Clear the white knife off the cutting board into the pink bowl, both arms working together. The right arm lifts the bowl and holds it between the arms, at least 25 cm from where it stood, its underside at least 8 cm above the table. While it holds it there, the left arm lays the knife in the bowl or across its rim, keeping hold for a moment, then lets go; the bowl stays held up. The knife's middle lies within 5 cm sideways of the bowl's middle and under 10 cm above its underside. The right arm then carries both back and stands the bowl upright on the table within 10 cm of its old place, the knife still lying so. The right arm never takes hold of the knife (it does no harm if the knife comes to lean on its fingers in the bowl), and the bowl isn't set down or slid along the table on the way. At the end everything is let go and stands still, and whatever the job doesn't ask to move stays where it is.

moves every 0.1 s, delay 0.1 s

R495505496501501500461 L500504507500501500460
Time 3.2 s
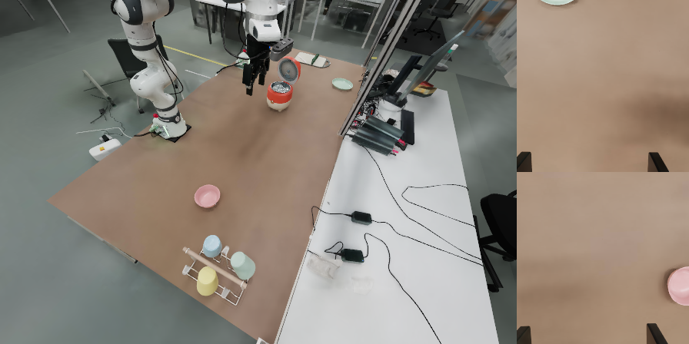C555 R502601411498600494454494412089e400555468 L615598651497600498467497406089e514554706

R491509491502502500461 L500507515500502499460
R481518482503505500464 L500514529499504499460
R474524475505507499474 L500520542498506498460
R465533467507510497483 L498526557497508497470
R458539463509512497492 L494531567497510496480
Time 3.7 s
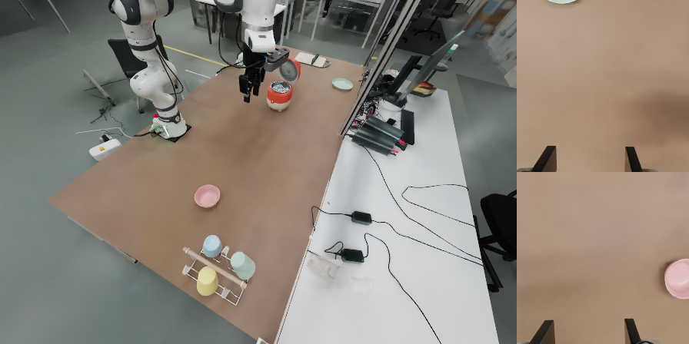C555 R496608404496600498448496415050e399554466 L618603661497600498463497407047e511553709

R451543461510513496500 L491535573496512495490
R449545460511514496500 L489537576495513495500
R449545461512516495500 L487539576495515494500
R450545461512517495500 L487539575494515494500
R452545460513517496500 L487540573494516494500
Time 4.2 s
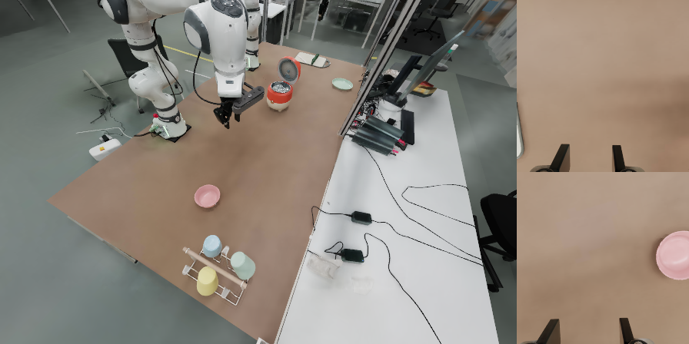C555 R479624388498599511433506426050e396554463 L619615688500600496450497413036e502551714

R454546459513518496500 L488540571494516494500
R456548456513518496500 L490540570494517493500
R458549454513518496500 L491540568495517493500
R458549453512518497500 L492540567495517493500
R459549452512519497500 L493540566495517494500
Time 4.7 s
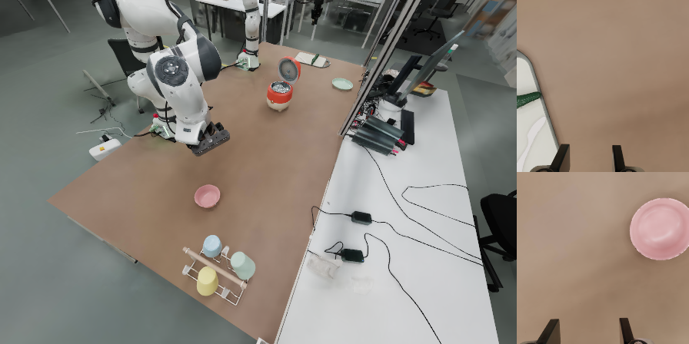C555 R456644371506595529416521449051e397558452 L617632721505599490432496426036e495550720

R460549451512518497500 L494540566494517494500
R461548450512518497500 L497541566495517494500
R461550451512517498500 L500543566495516494500
R462552453513517498500 L502546566496516494500
R465557457513516498500 L504548566496515495500
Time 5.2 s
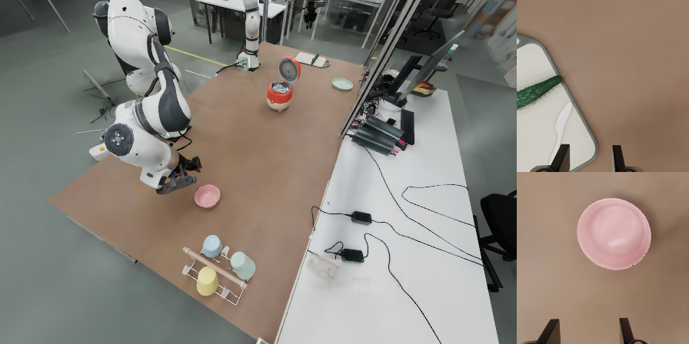C555 R440662356516591539408528473050e400565438 L615646745508598483420496440036e498551723

R467561460512515498500 L505549566497514495500
R476562471511512498500 L506547562498513496500
R485561481510511499500 L507543559498512496500
R498550494508508499500 L509535549499510497500
R507540502506506499500 L510529541499508497500
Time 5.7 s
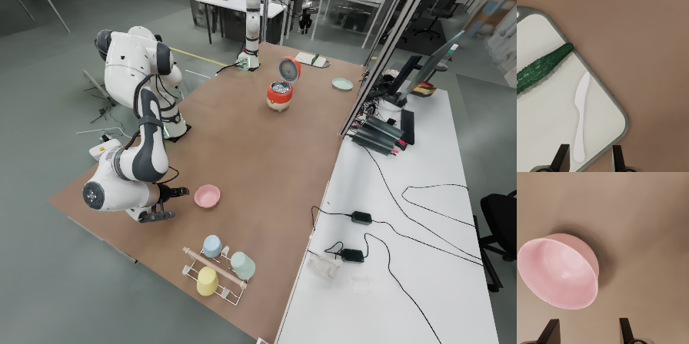C555 R427689346526583549405531497050e401580421 L614665771510597477411498455036e512553727

R510522501503504499500 L510518526500505498500
R509508497501503499500 L509509514500503499500
R507499495 L508502506
R506496494 L507498503
R505496494 L505497502
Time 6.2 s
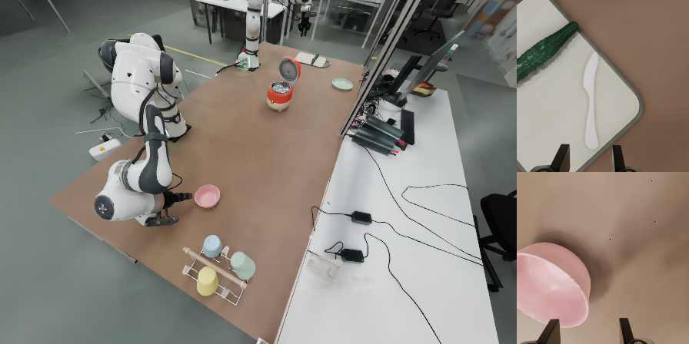C555 R429695348527582551405532500050e402585418 L615670777510597477409499458036e520556728

R505496494 L504498501
R504497495 L502499500
R502498497
hold
hold
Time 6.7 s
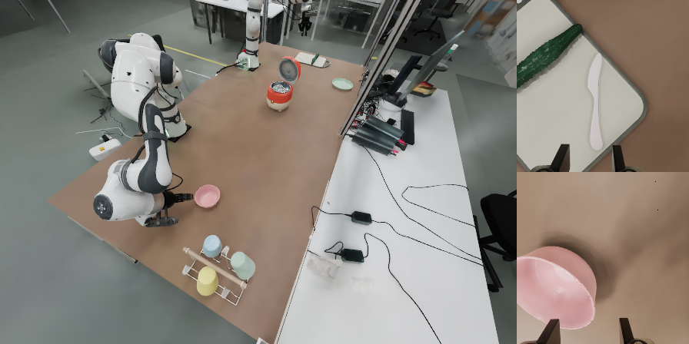C555 R430694347528582550405532501050e402585418 L616670777511597476409500459036e520556728

hold
hold
hold
hold
hold
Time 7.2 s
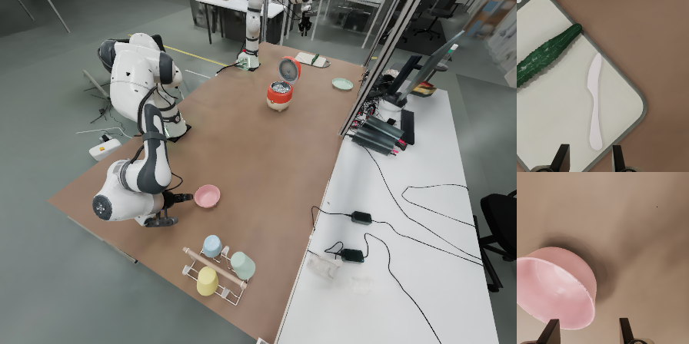C555 R430694347529582550405532502050e402585418 L616670777510597476409500459036e521556728

R503506505 L501507499
R505513510 L502515498
R509524517 L503531496
R511532524 L505544495
R511535526 L507561493
R510534526 L508571491
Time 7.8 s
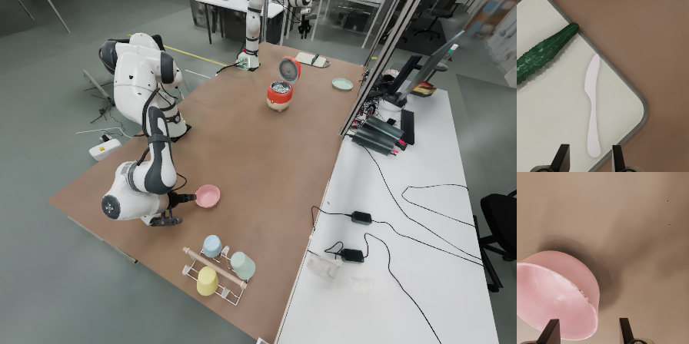C555 R433700350529581550405532503050e403585418 L617677776510596474409498459036e525558729

R507529522 L508575492
R504523518 L507574493503499499500
R502518514 L505563496503499499500
R501514512 L504552498
R500511510 L503538500
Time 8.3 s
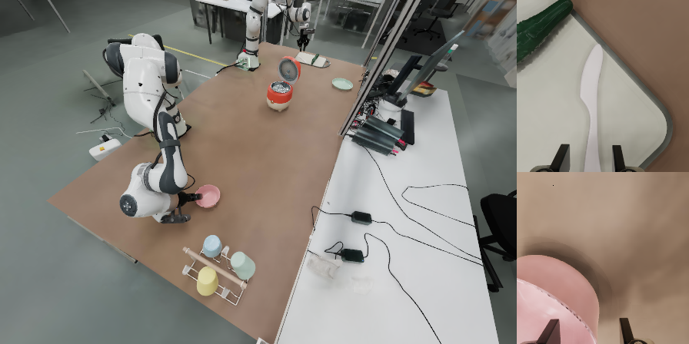C555 R436709356529581550405532504050e405586419 L619703772509596475409498459036e539566729

R500510509498498499500 L504529501
R499508507498497499500 L504520502
R498506507499497499500 L504516503
R498504506 L504512503
R498503505 L504510502
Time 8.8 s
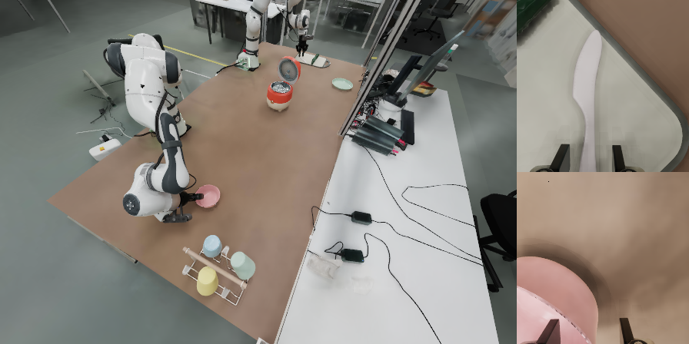C555 R437711357529581550405532504050e406586419 L619713771509596475409498459036e545571730

R498503505 L504508502
R498503505 L503507502
R498503505 L503506502
R498502503 L502505502
R497501501 L502504502
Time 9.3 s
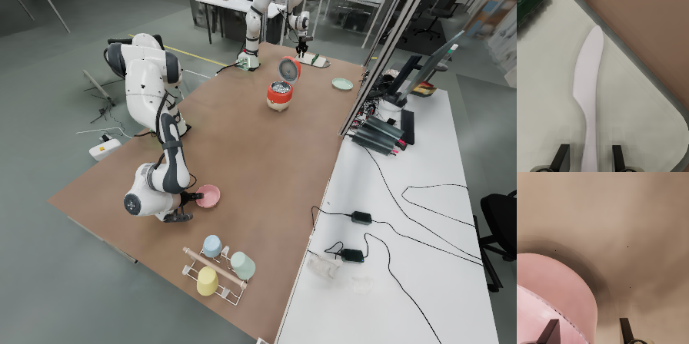C555 R437712358529581550406533502051e406586419 L620715771509596475409498459036e547572731

R498500500 L502503502
R498499499 L503502502
L503502501
L502502501
hold
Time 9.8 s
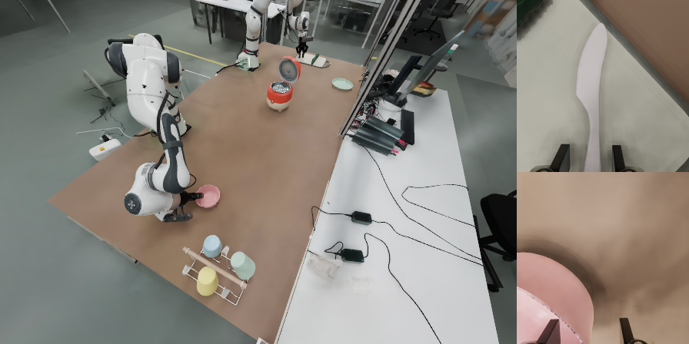C555 R436712358529582550405533501051e407586419 L620716772510596476409499459036e547572731

hold
L498500499
L498500499
L497500499
L497500499
L497500499
L497500499
R501499501500500500460 L497500499500500500464
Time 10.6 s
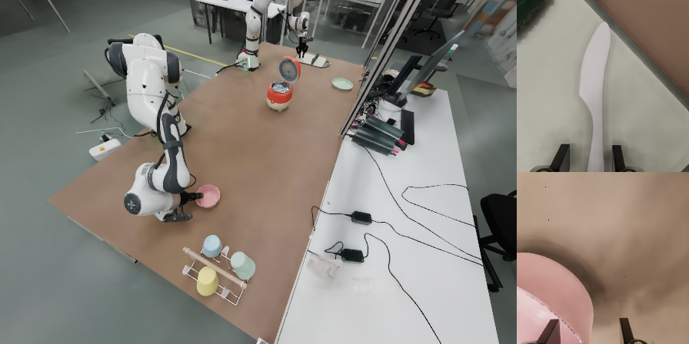C555 R436712358529582550405533501051e407586419 L621716772511597477409500458036e547572731

R501499501500500500460 L497500499500500500464
R500499501500500500460 L497500499500500500466
R500499500500501500462 L496497498499500501477
R500499500500501500471 L496498497499500501485
R500499500500501500480 L496498497499501501485
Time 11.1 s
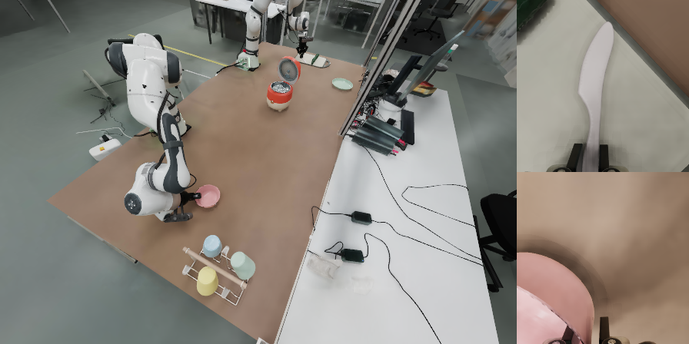C555 R436712358529582550405533501016e407586419 L621716772511597477409501458016e547572731

R499499500500500500489 L496498497499500501485
R499499500500500500493 L496498497
R499499500500500500493 L496498497
R499499500500500500493 L496498497
L496498498
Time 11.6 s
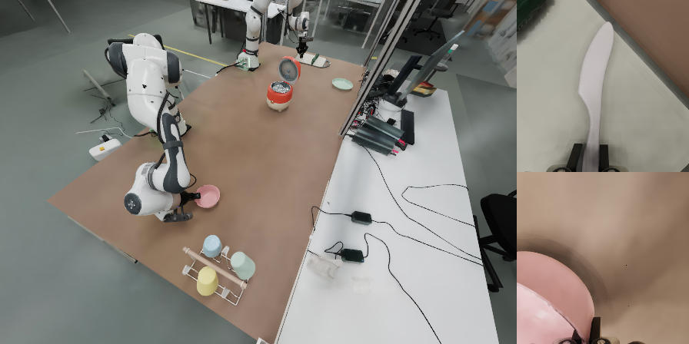C555 R436712358529582550405533501008e407585419 L621716772511597477409501458016e547572731

L497498498
L498498499
L499498499
L500498499
L500498500
L500498500
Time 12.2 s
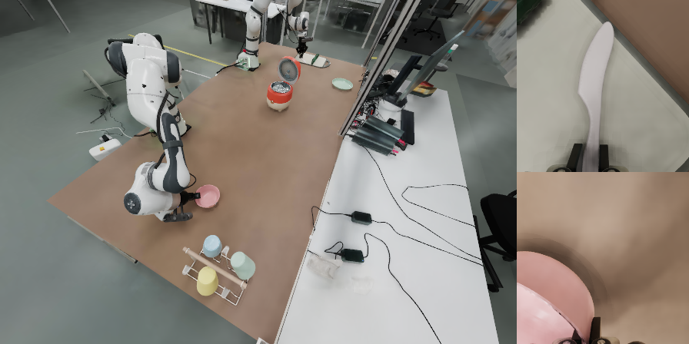C555 R436711358529582550406533501008e407585419 L620716772511597476409500458016e546572731

L501498500
L501498501
L501498501
L502498502
L502498502
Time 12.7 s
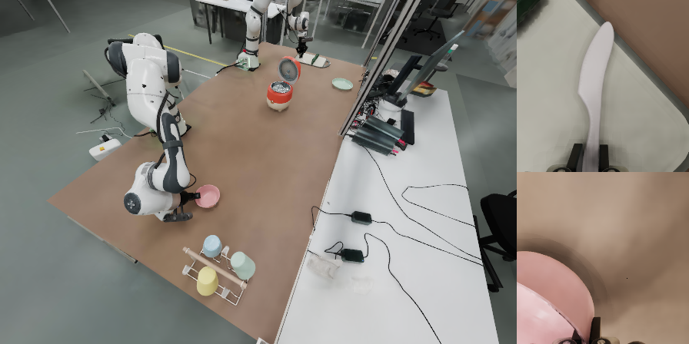C555 R436711358529582550406533501008e407585419 L620716771510597476409500458016e546572731

L502498502
L501499501
hold
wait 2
R500492501 L501491500
R500484501 L501481500
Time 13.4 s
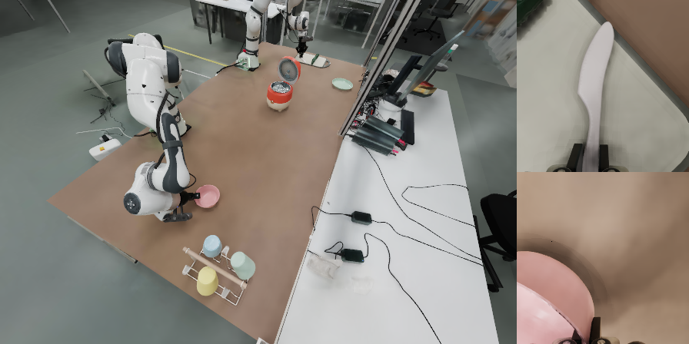C555 R436711358529582550406533501008e406585420 L620715772511597476409500458016e545571731

R501467503 L500461498
R500453506 L498445494
R503439520 L492431480
R506431532 L484424466
R511437553502499502493 L474429447
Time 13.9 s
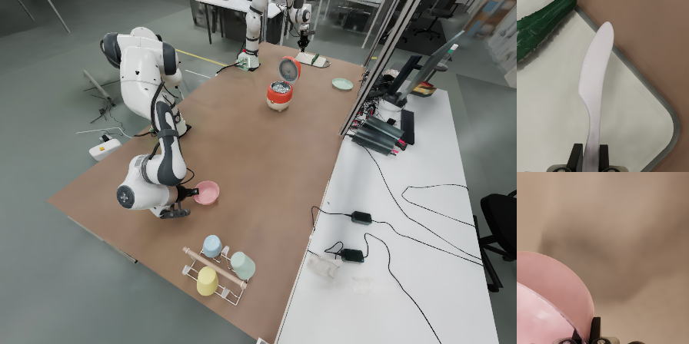C555 R437699358530582549406534500008e404578425 L620700772510597477409499458016e537564729

R515445569502498502493 L466437434
R518457582502496502493 L461445426
R518465588501496502493 L458450423
R517470587500496502493 L458451422
R516472586499496501493 L458451422
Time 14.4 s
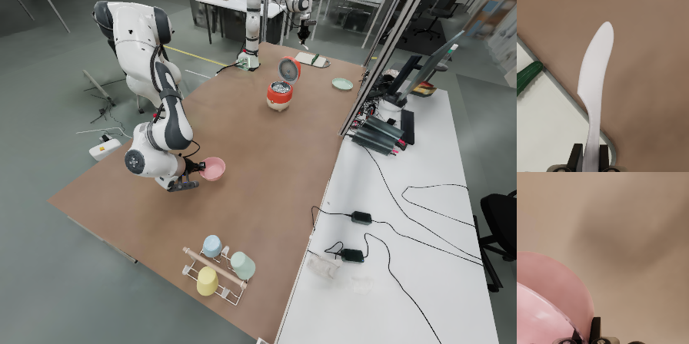C555 R444681381527581552406533496007e398563443 L611677750508597477409498458016e510553724

R516472584499495501493 L459450423499501497490
R517471583498495501493 L460450424499501497490
R517471582498495501493 L461450426500500497490
R518471581498495501493 L461451427
R517473581498495501493 L461452427
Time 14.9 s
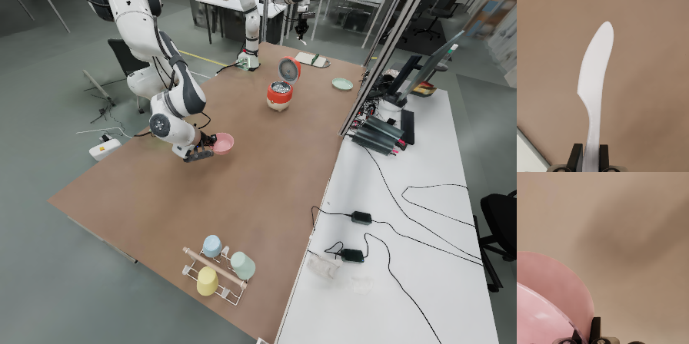C555 R452671412522581555406533488007e387553462 L597658723508597477409498459016e481552722

R517475580498495501493 L461454428
R517477580498495500493 L461455428
R517478579498495500493 L462456427
R519479580498495500493 L461458425498501498490
R521480580499495499493 L461459423497501498490
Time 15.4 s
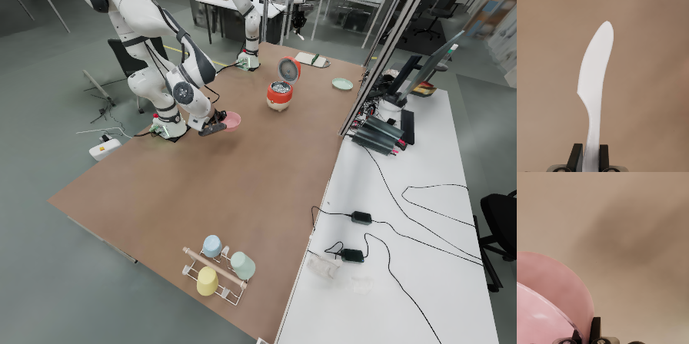C555 R458663443515582556408532478007e373550478 L584641697509597479409500458016e459558722

R523481581500496499493 L460461422496501498490
R523482581500496499493 L460461421496501499490
R523484581501496499493 L459462420496501499490
R524485582501496499493 L458463419497501499490
R524486582501496499493 L456467418497501500490
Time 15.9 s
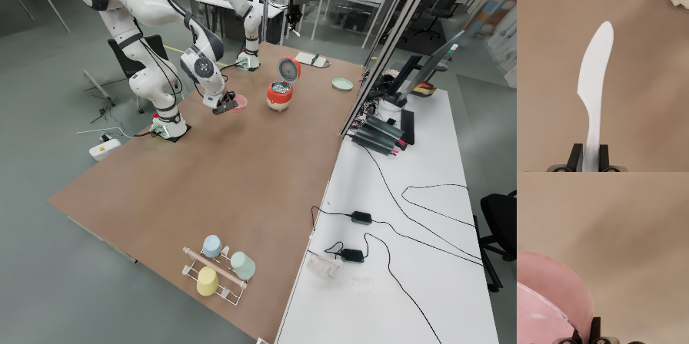C555 R465658473509582556410531469007e364551486 L568627671511597479409501458016e447565724

R524487583501496499493 L453470417497501500490
R524488583501496499493 L451476417496502501490
R524489584502495499493 L448480417496502501490
R524491584502495499493 L445486418496502502490
R526491585502496500493 L443491419496502502490
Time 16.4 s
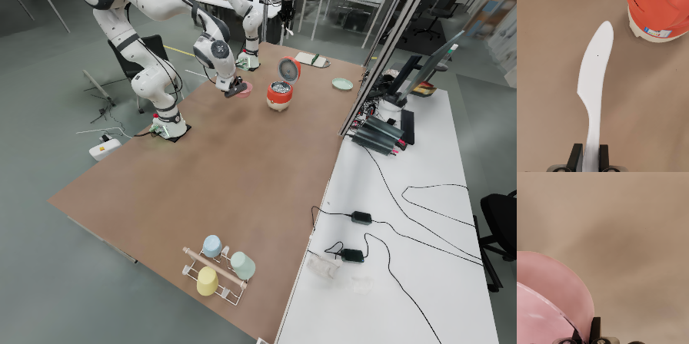C555 R471656504505583555414532461007e361552489 L551619644513597480410503457016e444567726

R528491585503496500493 L442495419497502502490
R530492586503496501493 L442497418497503503490
R530494581504496502493 L442499415496503503490
R529495575504497502493 L443500413496503504490
R526496562505498502493 L444502411495503504490
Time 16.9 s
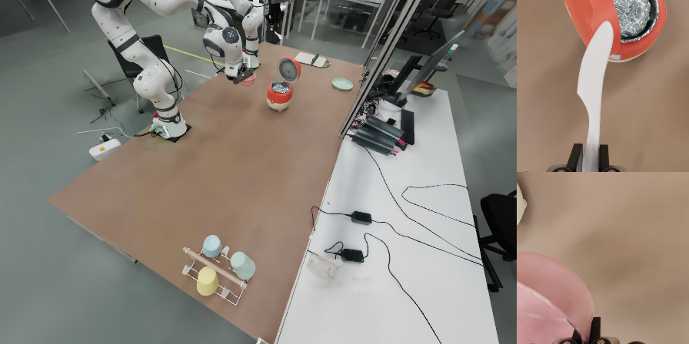C555 R477654534502584554418532453007e365551490 L527618617515597481410505457016e444567724

R524496552505499502493 L443503410495503504490
R519495536505500503493 L446504413495503505490
R516494525505501502493 L449504416495502505490
R513494517504501502493 L460503429496502505490
R511494514504502502493 L469501440496502505490
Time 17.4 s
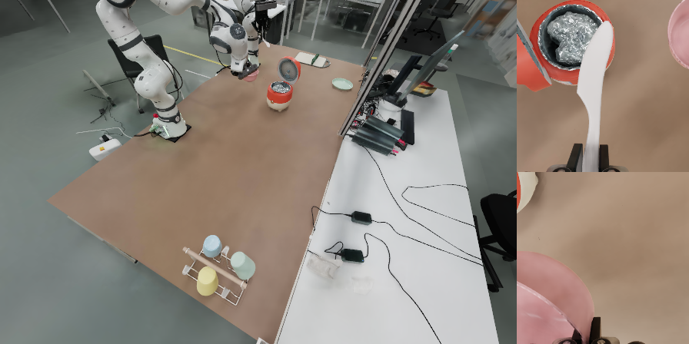C555 R480655544501584555418532452007e372551489 L508622592515597480410505457016e449563717

R510494514504501502493 L482497456496503505490
R510494514504501502493 L490494468496503504490
R508495512503501501493 L494493477496502504490
R505497509 L495493481496502503490
R503498504 L495494482496502503490
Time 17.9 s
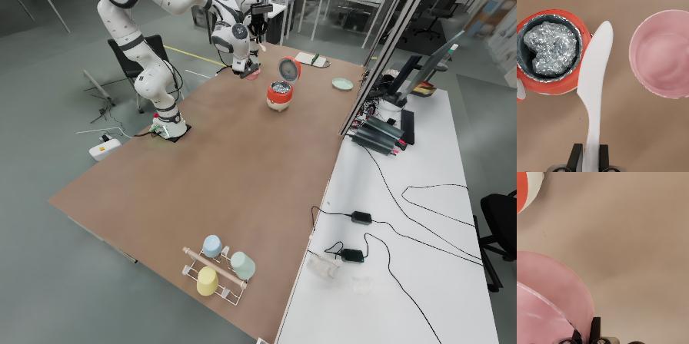C555 R483654547500582557418532454007e375551489 L505623585513597480410503457016e453561711

L495495483496503502490
L496496485497502502490
L497498490498502502490
L498499494
R499500498 L499500498
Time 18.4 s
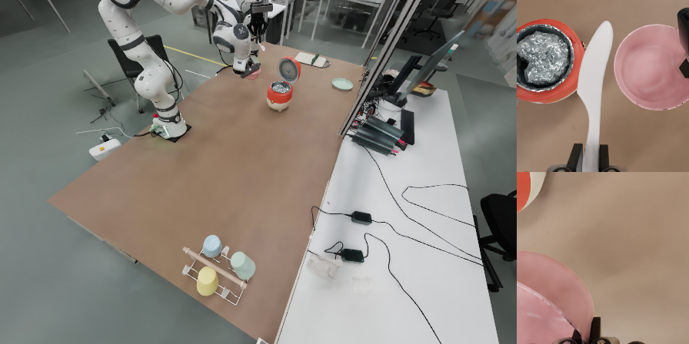C555 R483653548500582557417532454007e376550489 L504621582511597477409501459016e455560710

R499500499
R498500499
R498500499
R498500499
R498500499
R498500499 L497504495
R498500499 L494509489
R498500499 L489519477
R498500499 L485526468
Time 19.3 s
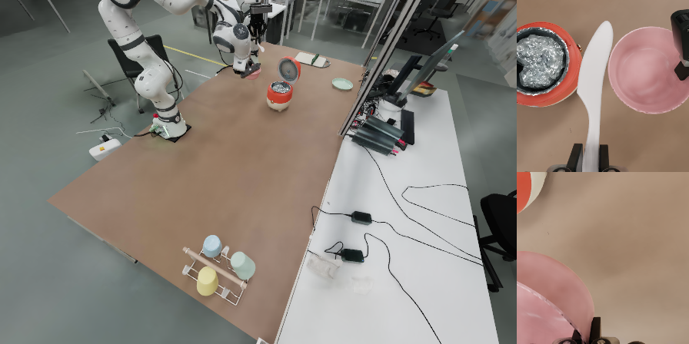C555 R483653548500582557417532454007e376550489 L502624579511597476408501460016e456559707

R498500499 L483532461
L482534457
L485533460
L486531463500500502490
L490525472
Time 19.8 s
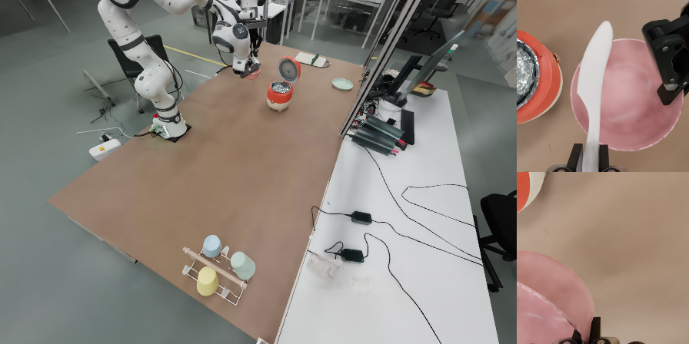C555 R483653548500582557417532454007e375550489 L496637566512597477408502460016e459560698

L493520480
L496513487
L497509491
L497506494
L498504495
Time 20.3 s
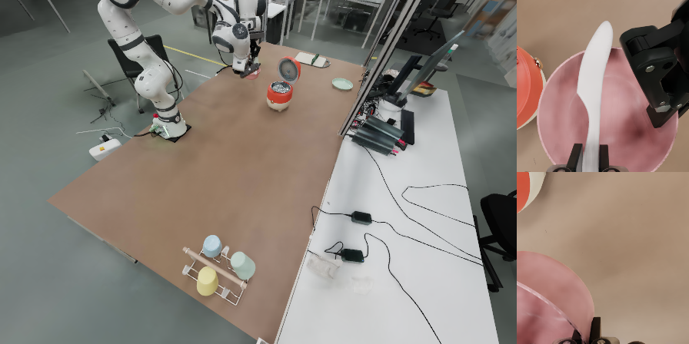C555 R483653547500582557417533454007e375550489 L494646560511597477408501461016e461561691

L498502496
L498502497
R502498501 L499501498
R502498501
R502498501
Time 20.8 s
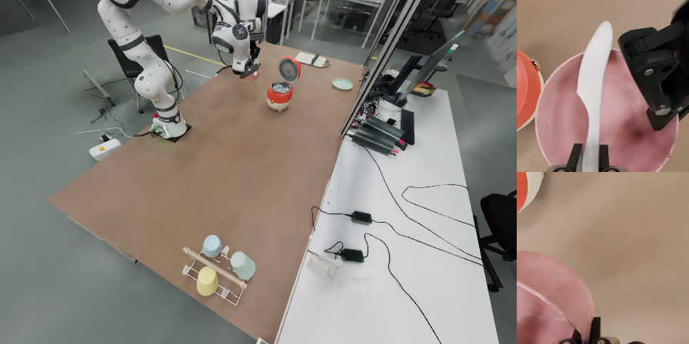C555 R482654547500582557417532454007e375550489 L494647559511597477408501461016e462561690

R502498501
R502498501
R502498501
R502498501
R502498501
R502498501
R501498501
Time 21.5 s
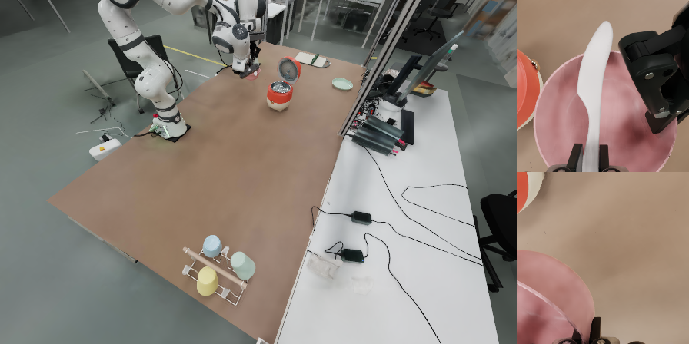C555 R482654547501582557417532454008e375550489 L494647558510597476408500460016e462561690

R501499501
hold
hold
hold
L500501501500501500521
L500501501500501500521
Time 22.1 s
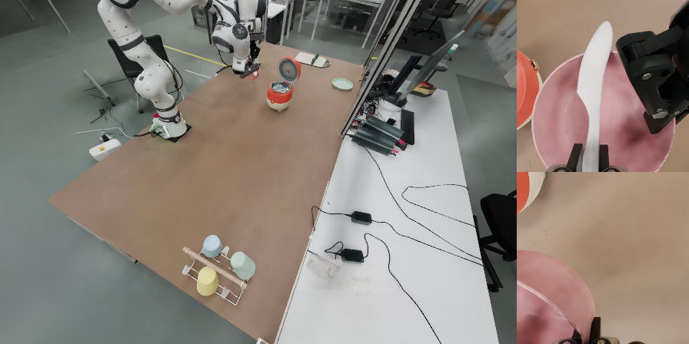C555 R483654547501582557417533454008e375550489 L493647558510597476408500460016e462561690

L500501501500500500521
R498502499 L501499500500500500512
R495506498 L502497500
R495507498 L503497499
R495506497 L503497499
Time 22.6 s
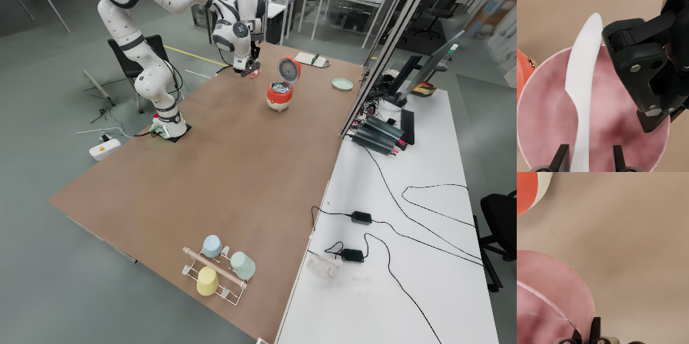C555 R484652548501582558418533454008e375550489 L493648559510597477408500461037e462561690

R496505497 L503497499
R497503497 L502497500
R498501498 L501498500
hold
hold
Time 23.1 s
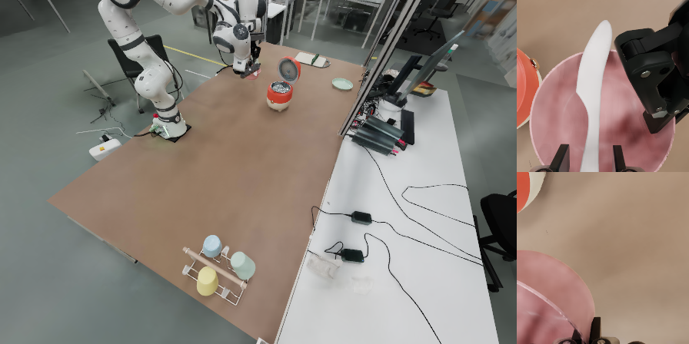C555 R483654548500582557417532454008e376550489 L494647559510597476408500460037e463561690

hold
hold
hold
hold
hold
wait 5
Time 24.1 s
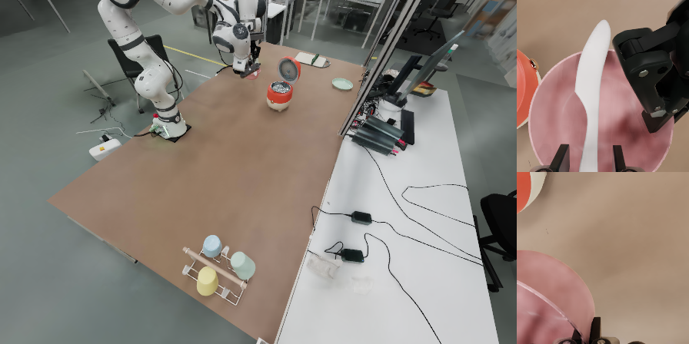C555 R483653548500582557418533454008e375550489 L493647559510597476408500460037e463561690

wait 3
L500492502
L499485504
L499471511
L499460518
L502450531
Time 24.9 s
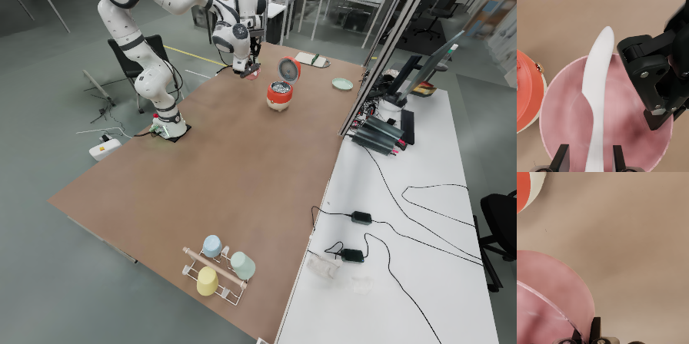C555 R483653547500582557418533454008e375550489 L494642560511596475408501461037e462560693

L506445542
R498501492 L512448554
R497502485500501501493 L518455563
R493503470500502500493 L520463564
R489503458500503500493 L517468561
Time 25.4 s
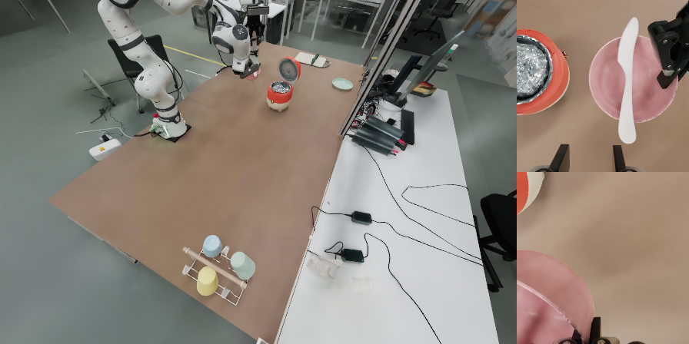C555 R482654545500582557417532455008e374551489 L499621575509597476408499461037e462557707

R484504442500504500493 L512476551
R480504432500505500493 L507482543
R477505422499506499493 L502492529
R475505418499507499493 L498499518
R473505417499507499493 L496503511
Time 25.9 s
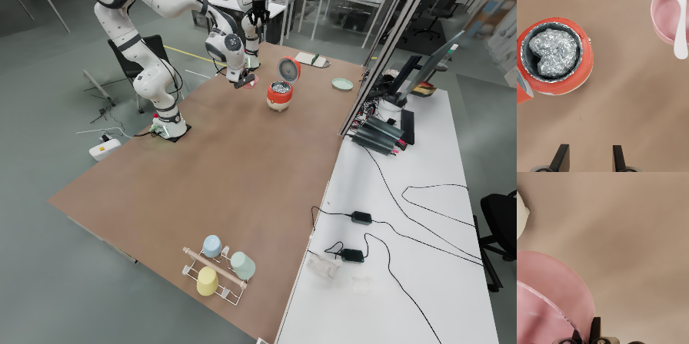C555 R477656519505581558413532462008e367551488 L505611591511596476408501460037e456559719

R473506417499507499493 L495505507
R473507418499507499493 L496504505
R474508418499508500493 L498502503
R475509419499508500493
R477510419499508500493
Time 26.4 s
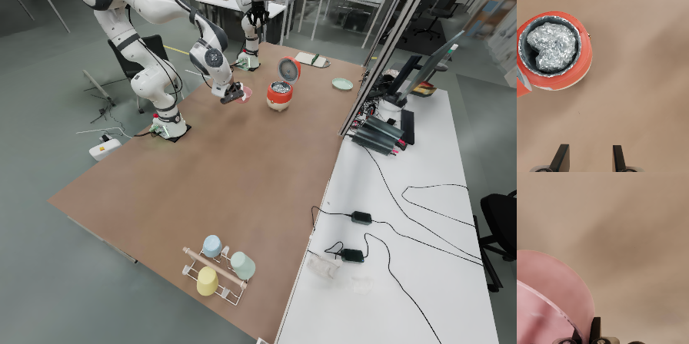C555 R469658489511581557410533471008e361552488 L504612592510597476408500461037e454560720

R478511419499508500493
R478512418500508500493
R479515417500508501493
R481517416500507502493
R483518414500507502493
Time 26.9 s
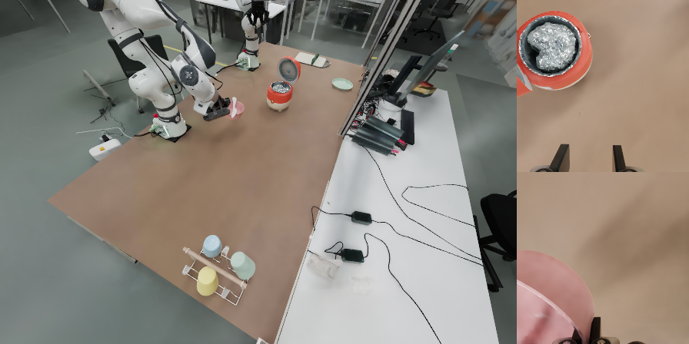C555 R460662459520582554408534482007e362551486 L504612593510597476408500461037e453560720

R484519412501506502493
R484521411501506503493
R484523410501506503493
R484525410501505503493
R484527409501505503493
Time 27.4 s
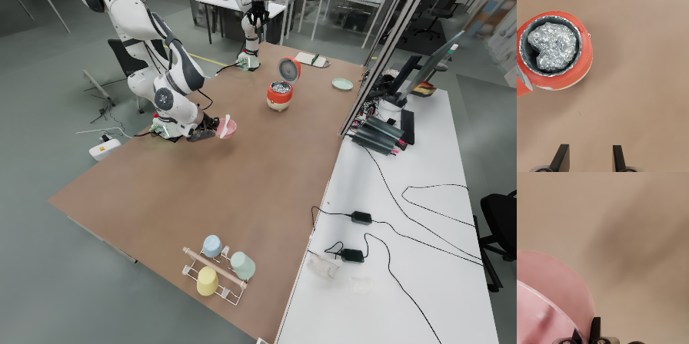C555 R451668425528581551407535495007e375551473 L504612593510597476408500460037e453560720

R483529409501504504493
R483530409501504504493
R484531409501503503493
R486532409
R487533409
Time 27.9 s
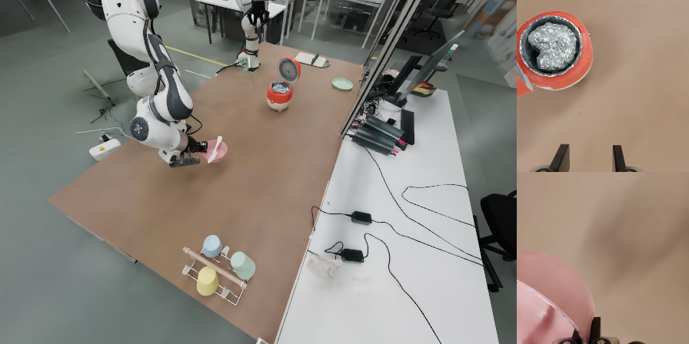C555 R443675397530582549406534501007e388554457 L504612593510597476408500460037e453560720

R488535408
R490547414
R491558419
R496568438502498501493
R500573454502498501493
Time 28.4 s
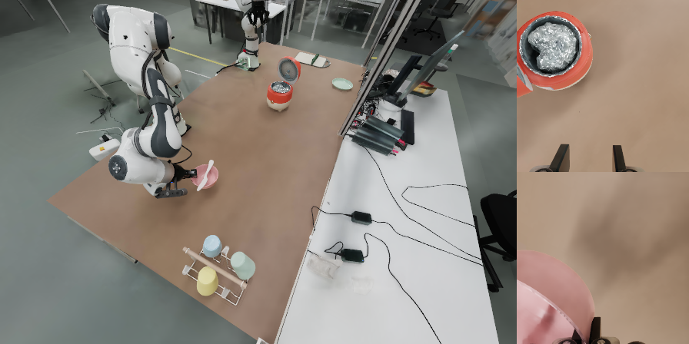C555 R435688365530582548406533503007e400569434 L504612593510597476408500461037e453560720

R505566471502497501493
R508556481
R509542486
R509532488
R508525489
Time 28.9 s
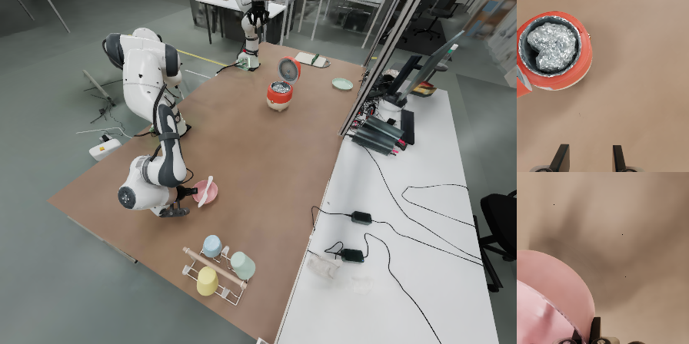C555 R434705361528581551405531502007e406581423 L504612592510597476408500461037e454560720

R508521490
R508518491
R507517492
R507516492
R507514492
